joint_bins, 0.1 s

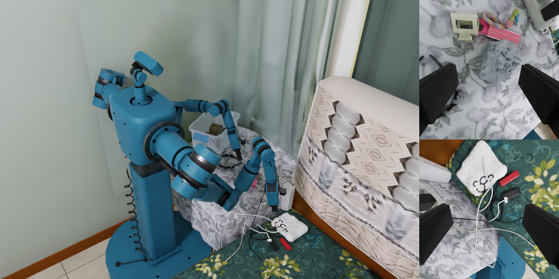R joints 134 -108 92 115 -29 -142 -153, 385 -418 169, 25 -1 -97, -66 -73 -16, 72. L joints 25 102 -23 -66 -56 82 -36, 510 -27 133, 12 -35 -93, -57 -79 22, 63. Camera -543 -1209 1314, 48 67 -56, 81 -59 0

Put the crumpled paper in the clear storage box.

128 128 128 128 128 128 128 255 130 124 116 139 112 125 137 250
